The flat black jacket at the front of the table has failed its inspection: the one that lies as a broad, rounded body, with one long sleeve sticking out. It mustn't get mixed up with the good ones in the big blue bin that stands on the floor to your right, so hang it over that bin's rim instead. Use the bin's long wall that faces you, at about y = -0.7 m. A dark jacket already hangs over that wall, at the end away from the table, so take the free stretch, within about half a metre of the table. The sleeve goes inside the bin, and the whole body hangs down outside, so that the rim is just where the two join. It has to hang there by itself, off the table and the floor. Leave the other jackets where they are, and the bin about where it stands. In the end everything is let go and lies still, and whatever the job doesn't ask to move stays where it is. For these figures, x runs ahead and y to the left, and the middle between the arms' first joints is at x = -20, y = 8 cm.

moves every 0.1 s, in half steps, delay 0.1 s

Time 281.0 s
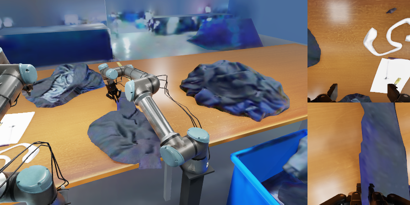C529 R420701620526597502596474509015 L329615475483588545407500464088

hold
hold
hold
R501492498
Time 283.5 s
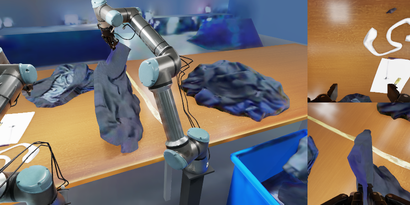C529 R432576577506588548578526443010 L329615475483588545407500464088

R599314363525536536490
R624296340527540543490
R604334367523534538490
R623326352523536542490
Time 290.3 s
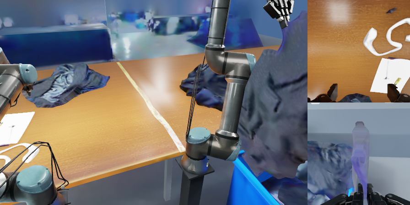C529 R617528447529582451410505456010 L329615475483588545407500464088

R507502511500494500490
R504500506
hold
hold
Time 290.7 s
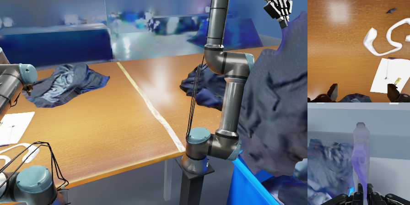C529 R618529449530582451412505454010 L329615475483588545407500464088

hold
hold
hold
hold
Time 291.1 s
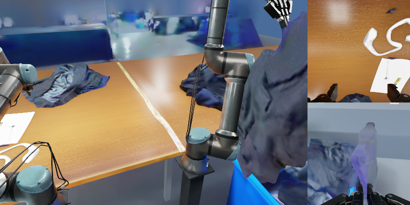C529 R618529449530582451412505454010 L329615475483588545407500464088

hold
hold
hold
hold
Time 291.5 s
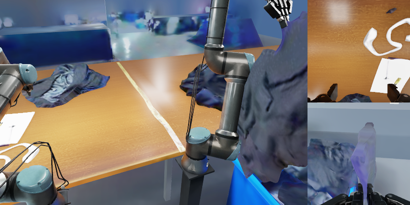C529 R618529449530582451412505454010 L329615475483588545407500464088

hold
hold
hold
hold
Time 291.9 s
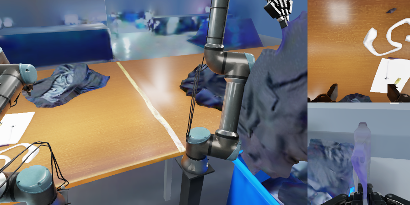C529 R618529449530582451412505454010 L329615475483588545407500464088

hold
hold
hold
hold
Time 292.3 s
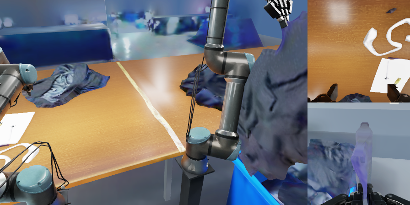C529 R618529449530582451412505454010 L329615475483588545407500464088

hold
hold
hold
hold
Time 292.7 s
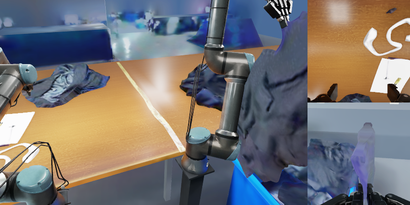C529 R618529449530582451412505454010 L329615475483588545407500464088

hold
hold
hold
hold
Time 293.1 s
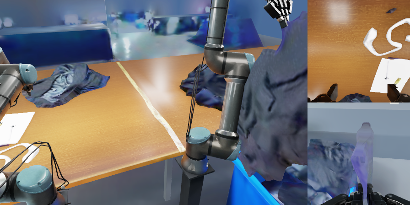C529 R618529449530582451412505454010 L329615475483588545407500464088

hold
hold
hold
hold
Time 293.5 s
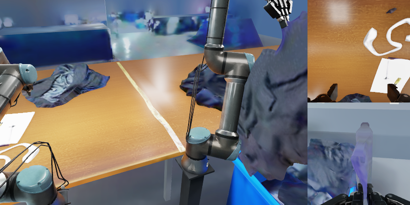C529 R618529449530582451412505454010 L329615475483588545407500464088

hold
hold
hold
hold
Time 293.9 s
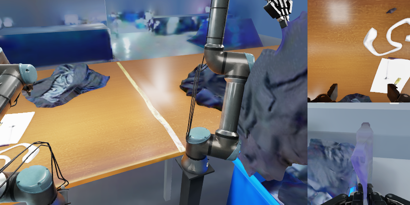C529 R618529449530582451412505454010 L329615475483588545407500464088

hold
R498500499
R491502501503500499490
R483502505507500498490
R474504508512500496490
R465506509519500494490
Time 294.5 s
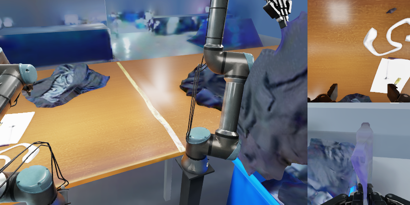C529 R616529450531583453412507454010 L329615475483588545407500464088

R458508505523500493490
R458512500527502495490
R460516493529504495490
R467522486530504498490
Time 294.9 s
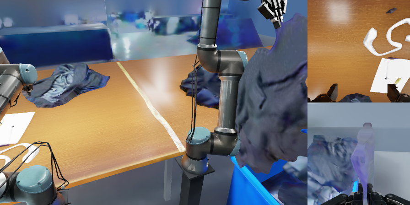C529 R611530450533586461412513455010 L329615475483588545407500464088

R478526479530506500490
R494532475528506504490
R511538474528508505490
R528542476525508509490
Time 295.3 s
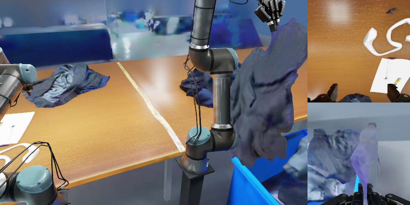C529 R609533448532590471411519459010 L329615475483588545407500464088

R545546480520508509490
R562548488516508510490
R573550498512508508490
R580550509508508507490
